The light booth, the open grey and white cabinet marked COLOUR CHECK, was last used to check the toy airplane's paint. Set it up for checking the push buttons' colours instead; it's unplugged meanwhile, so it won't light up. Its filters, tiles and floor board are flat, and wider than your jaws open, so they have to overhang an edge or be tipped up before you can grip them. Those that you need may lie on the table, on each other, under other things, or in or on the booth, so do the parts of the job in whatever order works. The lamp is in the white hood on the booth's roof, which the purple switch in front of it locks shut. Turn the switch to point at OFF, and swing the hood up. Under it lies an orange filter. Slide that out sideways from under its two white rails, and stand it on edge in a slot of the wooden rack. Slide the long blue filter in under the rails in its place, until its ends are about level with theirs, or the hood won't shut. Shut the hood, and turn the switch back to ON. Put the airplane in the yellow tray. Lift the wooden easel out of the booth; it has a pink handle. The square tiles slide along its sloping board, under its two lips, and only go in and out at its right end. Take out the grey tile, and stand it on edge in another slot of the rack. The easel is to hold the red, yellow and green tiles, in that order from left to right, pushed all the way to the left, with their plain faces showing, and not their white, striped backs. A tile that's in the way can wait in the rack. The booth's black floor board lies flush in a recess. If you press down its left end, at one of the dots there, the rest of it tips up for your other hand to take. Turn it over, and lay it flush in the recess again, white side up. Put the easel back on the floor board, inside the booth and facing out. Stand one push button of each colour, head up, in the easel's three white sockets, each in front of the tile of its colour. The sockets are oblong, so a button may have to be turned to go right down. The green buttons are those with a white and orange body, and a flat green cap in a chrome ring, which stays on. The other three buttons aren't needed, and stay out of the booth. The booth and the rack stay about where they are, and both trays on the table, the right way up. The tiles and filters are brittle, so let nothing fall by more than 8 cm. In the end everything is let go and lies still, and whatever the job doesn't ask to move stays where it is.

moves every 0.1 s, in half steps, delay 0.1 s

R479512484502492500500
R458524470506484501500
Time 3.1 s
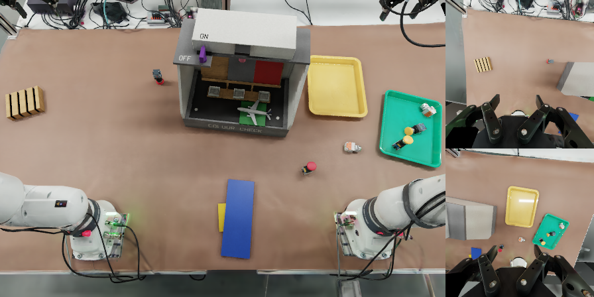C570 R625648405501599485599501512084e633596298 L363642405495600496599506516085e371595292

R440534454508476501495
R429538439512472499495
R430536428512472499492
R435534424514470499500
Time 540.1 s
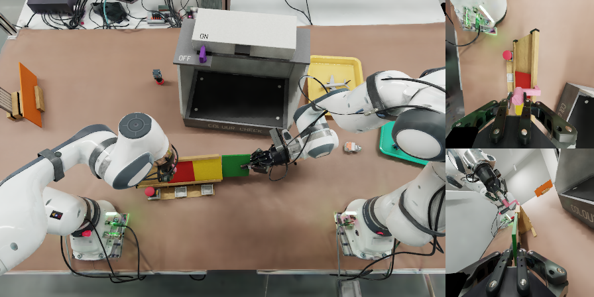C570 R515740318405523477493555583007e602609310 L452715310501600500490500600026e374605227

R522500496484512519493 L502520500
R520496498486512517493 L502520500
R518492500491510515493 L502520500
R516492497495506510493 L502520500
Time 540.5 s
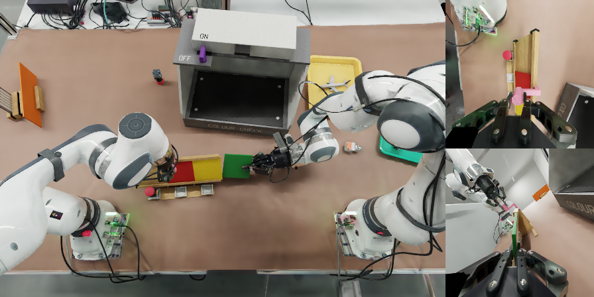C570 R516741317403514481493561579007e600613315 L452715310501600500490500600026e374605227

R514490497499504508493 L502520500
R512488497499502506493 L502520500
R510486499 L502520500
R512488499 L502520500
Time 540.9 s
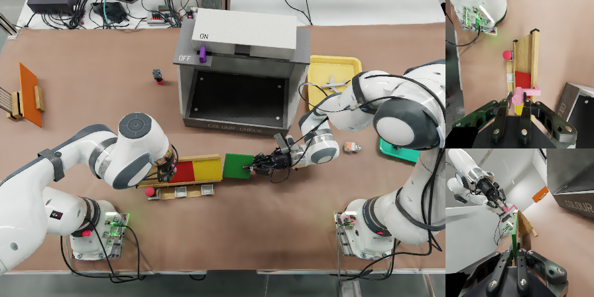C570 R517741317403512481493562578007e600614317 L452715310501600500490500600026e374605227

R512490499 L502520500
R510494499 L502520500
R508496497 L502520500
R504496498 L502520500
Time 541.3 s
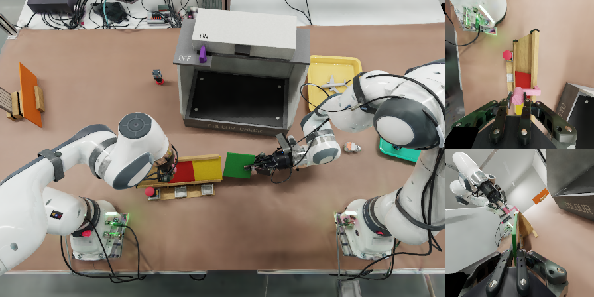C570 R518740317402511482493561579007e600614317 L452715310501600500490500600026e374605227

L502520500
L502520500
L502520500
L502520500
L502520500
L502520500
L502520500
L502520500
L502520500
L502520500
L502520500
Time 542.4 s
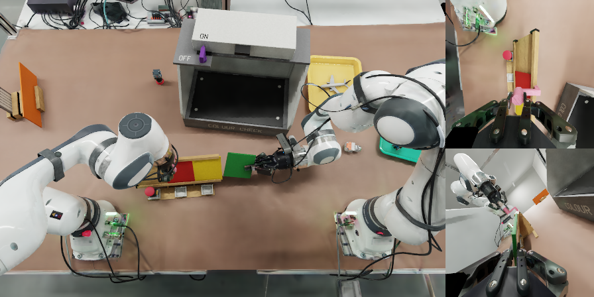C570 R518740317402511482492561579007e600614317 L452715310501600500490500600026e374605227

L502520500
L502520500
L502520500
R496504500 L502520500
R492504499 L502520500
R488504499 L502520500
R484504501 L502520500
R480506500 L502520500
R476506500 L502520500
R470506499 L502520500
R468508501 L502520500
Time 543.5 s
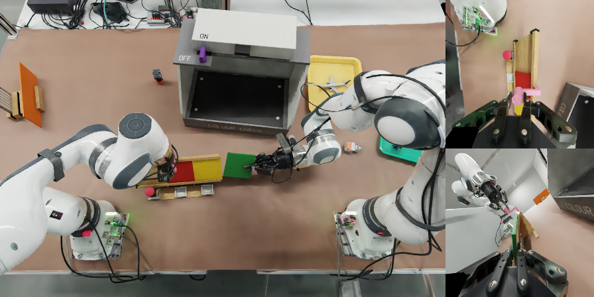C570 R517739317402510481491561579007e600614317 L452715310501600500490500600026e374605227

R466510501 L502520500
R466512501 L502520500
R466514503 L502520500
R464514503 L502520500
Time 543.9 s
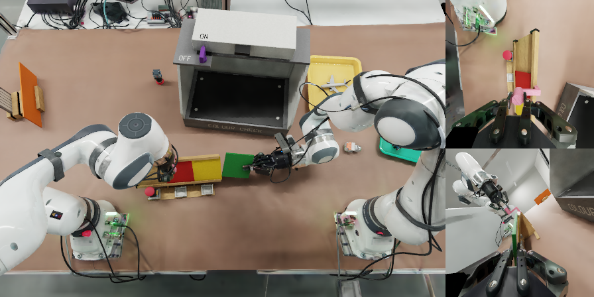C570 R516739317402510481490560579007e600614316 L452715310501600500490500600026e374605227

R466514503 L502520500
R470514503 L502520500
R472518498 L502520500
R474522494 L502520500
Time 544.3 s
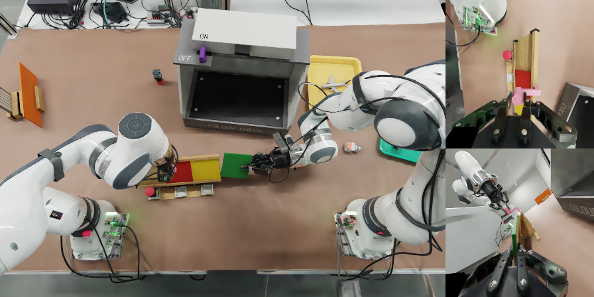C570 R515739317402510480490560579007e600614316 L452715310501600500490500600026e374605227

R477526490 L502520500
R479528488 L502520500
R481532484 L502520500
R482534482 L502520500
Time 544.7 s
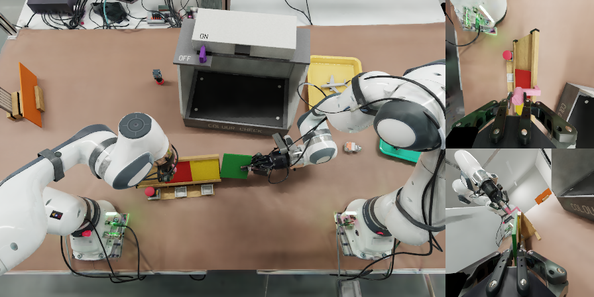C570 R514739316403510480490560579007e599614316 L452715310501600500490500600026e374605227

R483534486 L502520500
R483532488 L502520500
R484528495 L502520500
R484526497 L502520500
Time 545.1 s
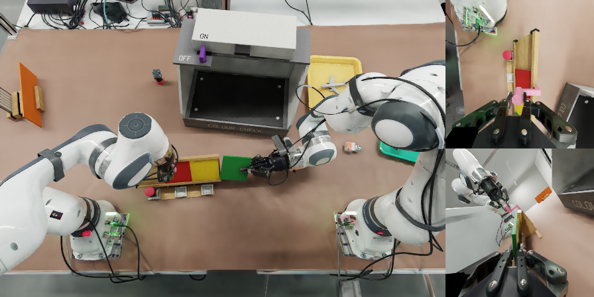C570 R514740314403510480490561578007e598615316 L452715310501600500490500600026e374605227

R484524499 L502520500
R484524499 L502520500
R486522499 L502520500
R490520501 L502520500
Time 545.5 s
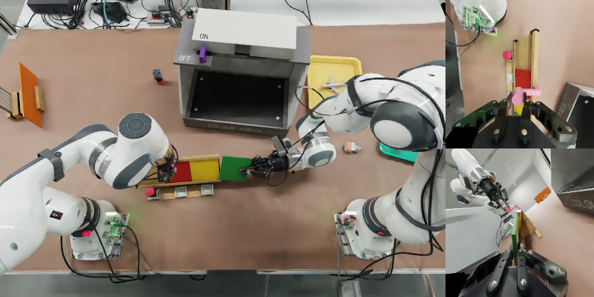C570 R513741314402510481491562578007e598615316 L452715310501600500490500600026e374605227

R492520501 L502520500
R494520501 L502520500
R494520501 L502520500
R494520501 L502520500
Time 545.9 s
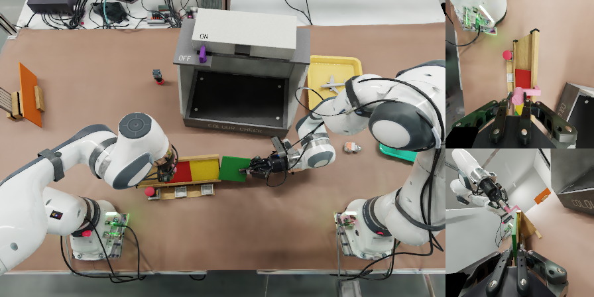C570 R513741314402509482491561578007e597616317 L452715310501600500490500600026e374605227

R494520501 L502520500
R494520501 L502520500
R494520501 L502520500
R494520501 L502520500
R494520501 L502520500
R494520501 L502520500
R500516500 L502520500
R508510499 L502520500
R514506495 L502520500
R521502494 L502520500
R529498491 L502520500
R535494489500502496493 L502520500
R541490486 L502520500
R548486484 L502520500
R547478486 L502520500
R547470486500502500493 L502520500
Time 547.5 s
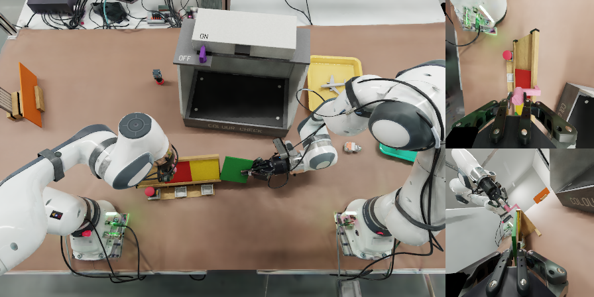C570 R516742313402511483493562578007e598616317 L452715310501600500490500600026e374605227

R539466489 L502520500
R531464493 L502520500
R522462504 L502520500
R515464513 L502520500
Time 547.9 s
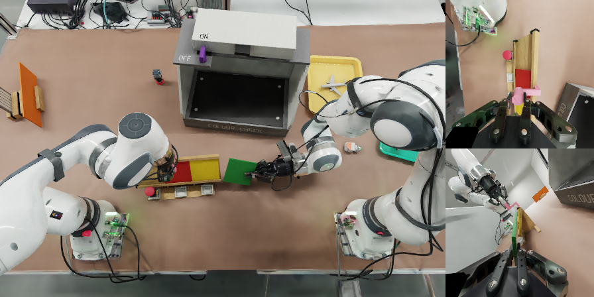C570 R519743311402512483494562578007e598615316 L452715310501600500490500600026e374605227

R511468517502500502493 L502520500
R505472516 L502520500
R503476516 L502520500
R501480516500496500493 L502520500
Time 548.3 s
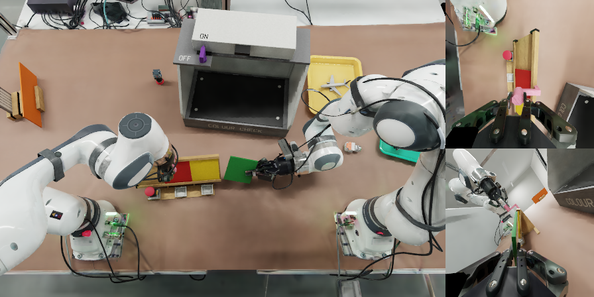C570 R519742313402512485495561579007e599614316 L452715310501600500490500600026e374605227

R498484520 L502520500
R496486522 L502520500
R494488524498494498493 L502520500
R494490522498492498493 L502520500
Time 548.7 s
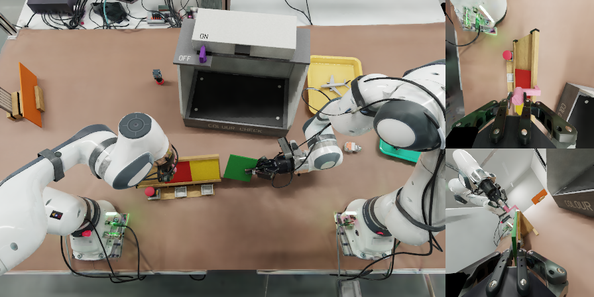C570 R518741315402512485495560580007e599614316 L452715310501600500490500600026e374605227

R496490518498492498493 L502520500
R499488512496494500493 L502520500
R501488508496494500493 L502520500
R502490504496494500493 L502520500
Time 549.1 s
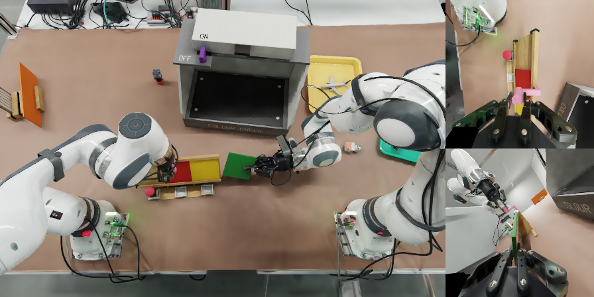C570 R518741316402513484495560580007e600614316 L452715310501600500490500600026e374605227

R502490504496494500493 L502520500
R501490506496494500493 L502520500
R501490508 L502520500
R501492506 L502520500
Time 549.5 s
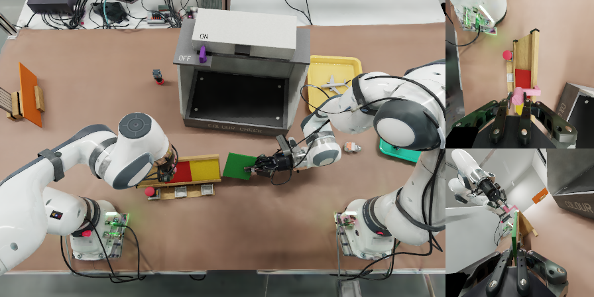C570 R518741317402512482493561579007e600614316 L452715310501600500490500600026e374605227

R502492502 L502520500
R500494498 L502520500
R500496496 L502520500
R500498496 L502520500
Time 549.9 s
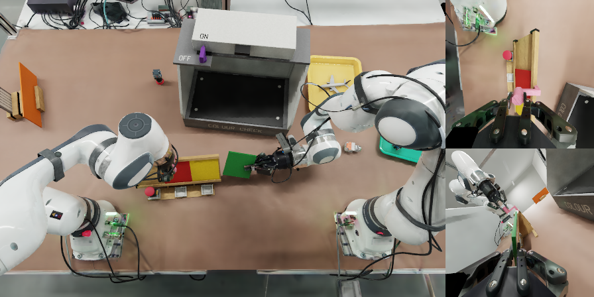C570 R518740318402512482493561579007e600614316 L452715310501600500490500600026e374605227

R500498496 L502520500
R503500494 L502520500
R503500494 L502520500
R503500494 L502520500
R500500496 L502520500
R500500496 L502520500
L502520500
L502520500
L502520500
L502520500
R494498499 L502520500
R490500499500498498493 L502520500
R486502501 L502520500
R482504502500498496493 L502520500
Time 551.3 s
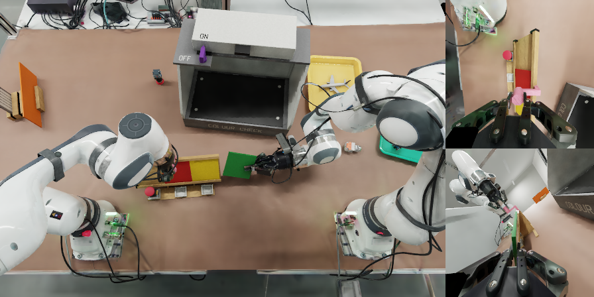C570 R518740316403513481493561579007e601613315 L452715310501600500490500600026e374605227

R480504504500498496493 L502520500
R475506508500498496493 L502520500
R473506510500498496493 L502520500
R473508512500498496493 L502520500
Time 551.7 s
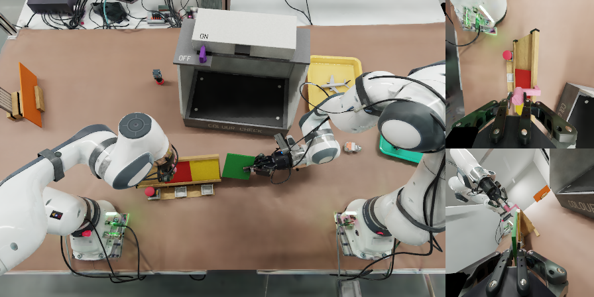C570 R516740316403514479492561579007e600612314 L452715310501600500490500600026e374605227

R473508512498498496493 L502520500
R473508512498498496493 L502520500
R473508512498498496493 L502520500
R473510512500498496493 L502520500
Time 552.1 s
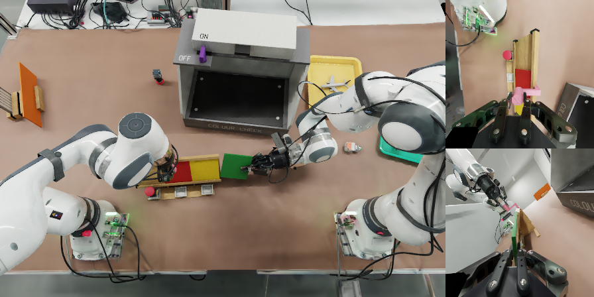C570 R514740316404516478492561579007e600612314 L452715310501600500490500600026e374605227

R477508510 L502520500
R479508510 L502520500
R483510507 L502520500
R486512501 L502520500
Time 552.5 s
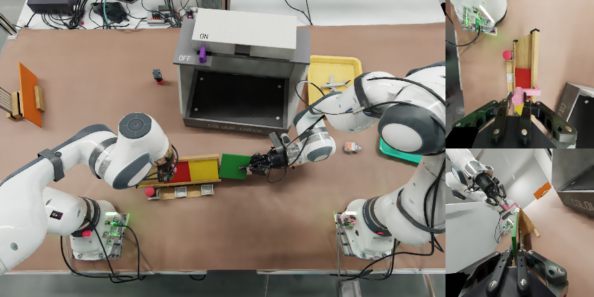C570 R513740316404517477492561579007e600612313 L452715310501600500490500600026e374605227

R486516497 L502520500
R489518493 L502520500
R489520491 L502520500
R491524489 L502520500
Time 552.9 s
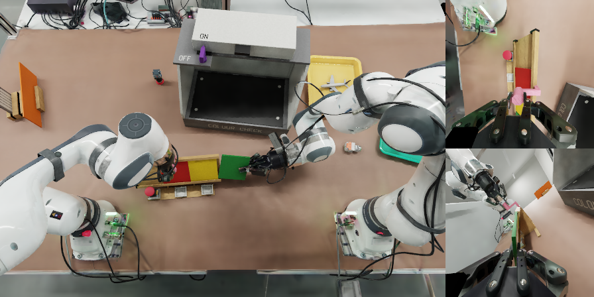C570 R513741315404517476491561579007e599612313 L452715310501600500490500600026e374605227

R493522493 L502520500
R492522497 L502520500
R492522497 L502520500
R492522497 L502520500
R492522497 L502520500
R492522497 L502520500
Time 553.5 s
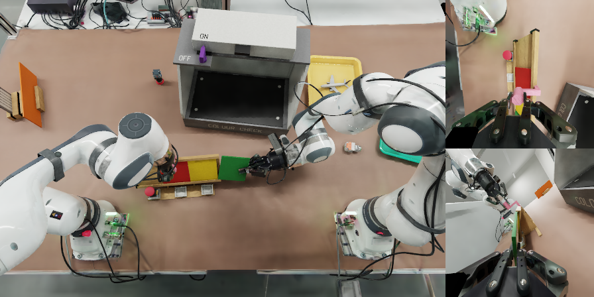C570 R512741314404517476492561579007e599612313 L452715310501600500490500600026e374605227

R492522497 L502520500
R494522497 L502520500
R496520498 L502520500
R494514497 L502520500
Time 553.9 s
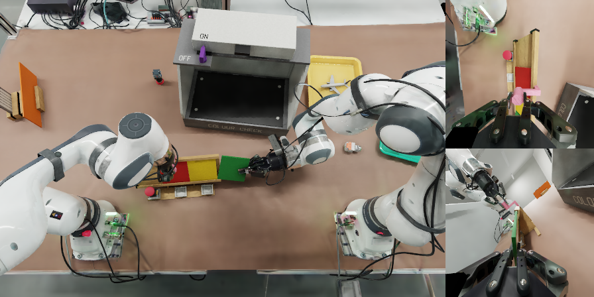C570 R512743313404518478493562578007e598613314 L452715310501600500490500600026e374605227

R493502505 L502520500
R493498507 L502520500
R495496506 L502520500
R495496506 L502520500
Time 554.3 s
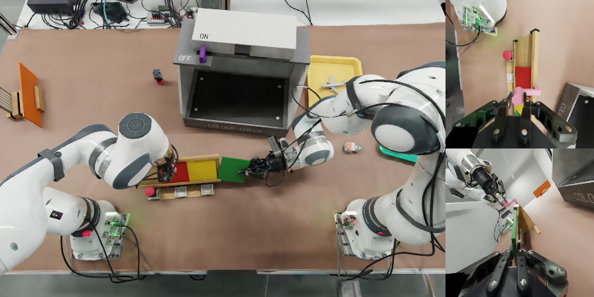C570 R512744313404517478493561579007e597614314 L452715310501600500490500600026e374605227

R497496506 L502520500
R499496506 L502520500
R502498504 L502520500
R504498504 L502520500
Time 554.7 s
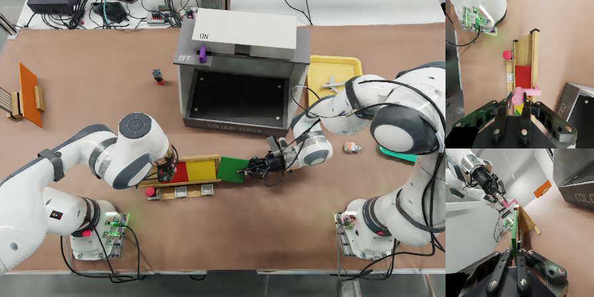C570 R511744313404518477492561579007e597614314 L452715310501600500490500600026e374605227

R504498504 L502520500
R504498504 L502520500
R504498504 L502520500
R504498504 L502520500
R504498504 L502520500
R502500500 L502520500
R502504496 L502520500
R500504496498498496493 L502520500
R498502498499496492493 L502520500
R496500500499492488493 L502520500
R494496501499490484493 L502520500
R492494501502488482493 L502520500
R492494501502488480493 L502520500
R492494501502488480493 L502520500
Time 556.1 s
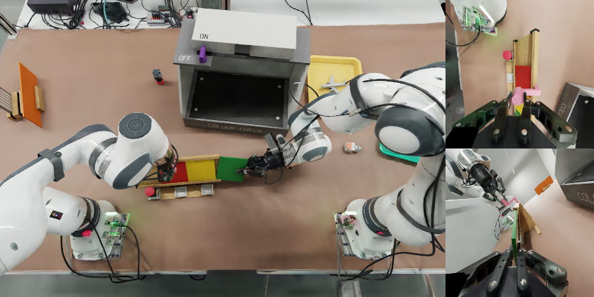C570 R510743314407523472491561579007e598612312 L452715310501600500490500600026e374605227

R492494501502488480493 L502520500
R492494501502488480493 L502520500
R490494501500488480493 L502520500
R490494501500488480493 L502520500
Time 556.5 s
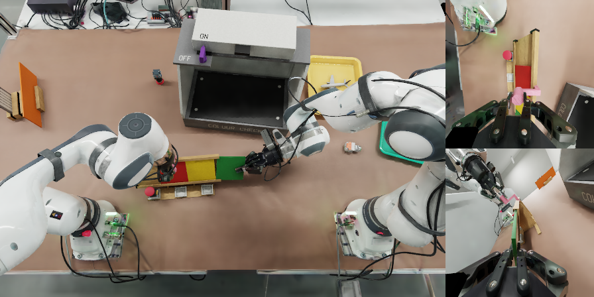C570 R509741315410530467491561579007e600609309 L452715310501600500490500600026e374605227

R488494501502490480493 L502520500
R486496501502490482493 L502520500
R484496501502490482493 L502520500
R486498499499492486493 L502520500
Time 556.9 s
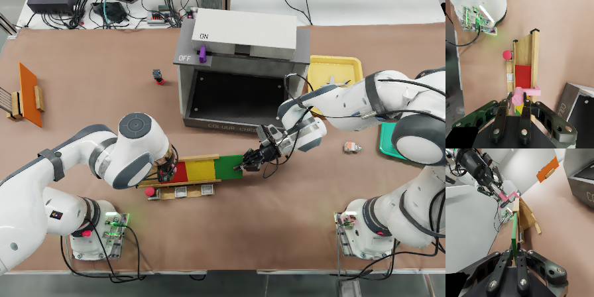C570 R507740316415537462491561579007e601607306 L452715310501600500490500600026e374605227

R486498499499494486493 L502520500
R484498499499492484493 L502520500
R488500499501494486493 L502520500
R490500497501496488493 L502520500
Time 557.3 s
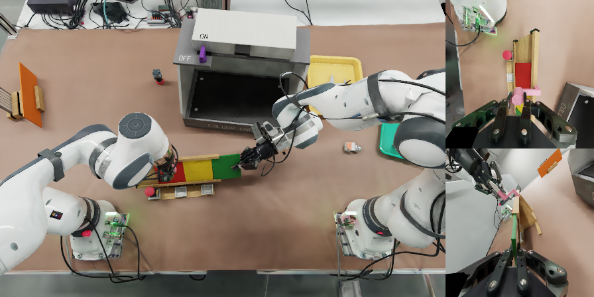C570 R506739317418541459491561579007e601607305 L452715310501600500490500600026e374605227

R494502495501500492493 L502520500
R498504496499500494493 L502520500
R500504496 L502520500
R500504496 L502520500
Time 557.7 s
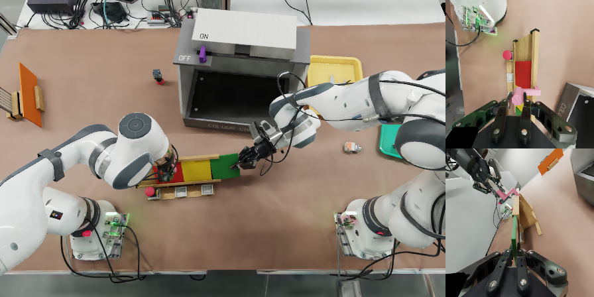C570 R505739317419542459492561579007e601607305 L452715310501600500490500600026e374605227

R500504496 L502520500
R500504496 L502520500
R502504496 L502520500
R502504496 L502520500
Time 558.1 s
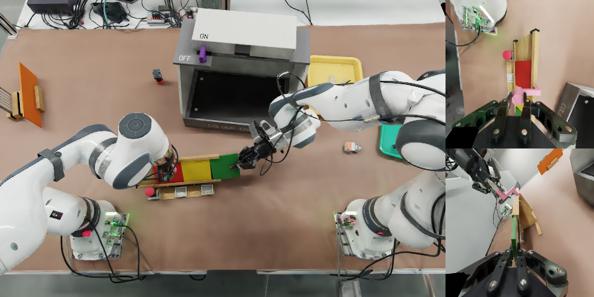C570 R505739317419542459492561579007e601606304 L452715310501600500490500600026e374605227

R502506496 L502520500
R502506496 L502520500
R502506496 L502520500
R502506496 L502520500
R496506498500502500493 L502520500
R492504497500504504493 L502520500
R484504497500504504493 L502520500
R478504496499506506493 L502520500
R472504496499506506493 L502520500
R466504497499506506493 L502520500
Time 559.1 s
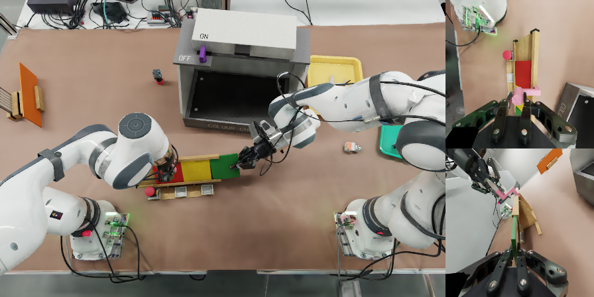C570 R504739316419543460493562578007e601606304 L452715310501600500490500600026e374605227

R466504497499504508493 L502520500
R466504499499504508493 L502520500
R466504499499504508493 L502520500
R466504499499504508493 L502520500
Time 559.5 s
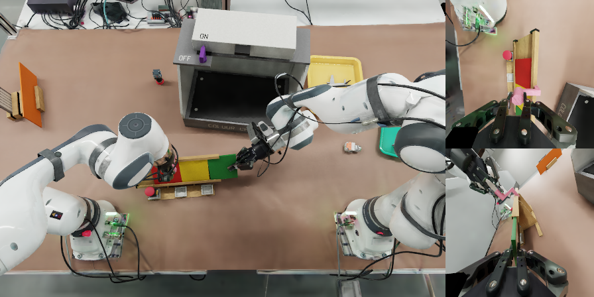C570 R502739316419543460494561579007e600607304 L452715310501600500490500600026e374605227

R470502499499504508493 L502520500
R476502500499504508493 L502520500
R482502502499504508493 L502520500
R484502503499504508493 L502520500
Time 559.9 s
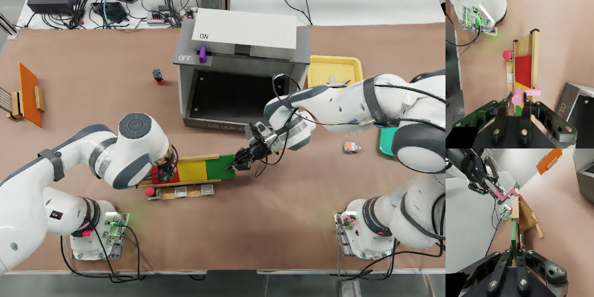C570 R500739316419543460494561579007e599607304 L452715310501600500490500600026e374605227

R484502503499504508493 L502520500
R484502503499504508493 L502520500
R488502503499502506493 L502520500
R492500503 L502520500
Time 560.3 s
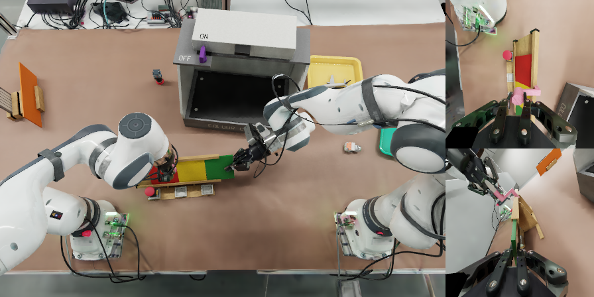C570 R499740315418542461494562579007e598608304 L452715310501600500490500600026e374605227

R495500506 L502520500
R499498506 L502520500
R501498506 L502520500
R501498506 L502520500
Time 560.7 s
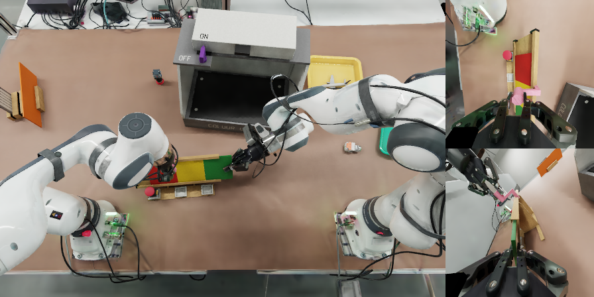C570 R498740315417540461493562578007e597609305 L452715310501600500490500600026e374605227

R501498506 L502520500
R501498506 L502520500
R501498506 L502520500
R501498506 L502520500
R501498506 L502520500
R501498506 L502520500
R502498504500502500523 L502520500
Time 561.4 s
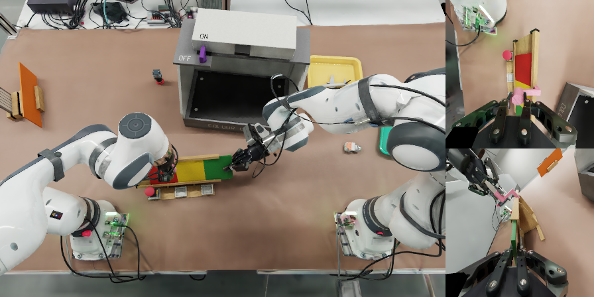C570 R498740315417540461493562578007e598609305 L452715310501600500490500600026e374605227

R502498504500502500523 L502520500
R502498504500502500523 L502520498
R505500494500498500511 L502520498
R504502480 L502520498
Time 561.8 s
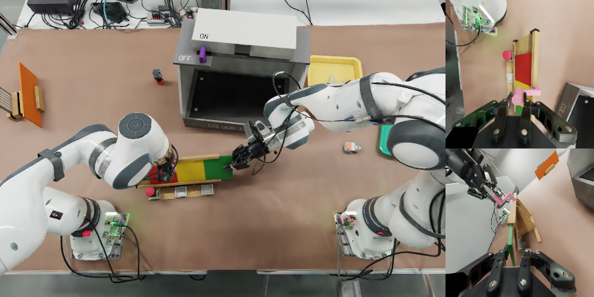C570 R498739319416540463495562579030e598609306 L452715310501600500490500600026e374605227

R502504474 L502520498
R502502474 L502520498
R502502476 L502520498
R503500484 L502520498
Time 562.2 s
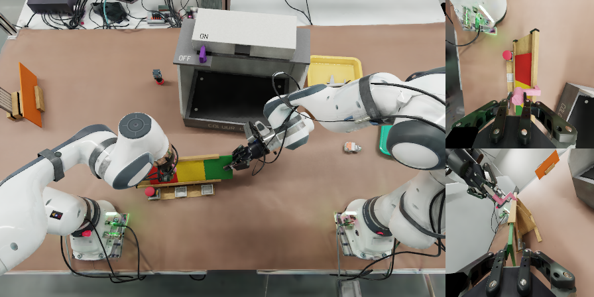C570 R498740316417540462493562578030e598609305 L452715310501600500490500600026e374605227

R505500492 L502520498
R506500499 L502520498
R525490508 L502520498
R545478516 L502520498
